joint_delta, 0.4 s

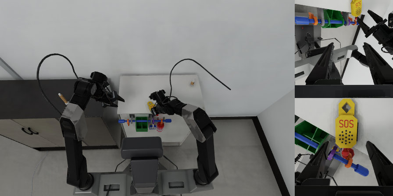R joints 34 118 -82 23 -5 5, 381 -87 57, 43 24 -87, 47 -88 -1, 68. L joints -18 119 -125 74 -33 -36, 354 124 190, 9 -60 -79, 20 -77 61, 52. Camera -81 -7 958, 52 -3 -86, -4 -100 1

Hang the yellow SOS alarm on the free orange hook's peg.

R497546495457503504501 L500500500500500500501
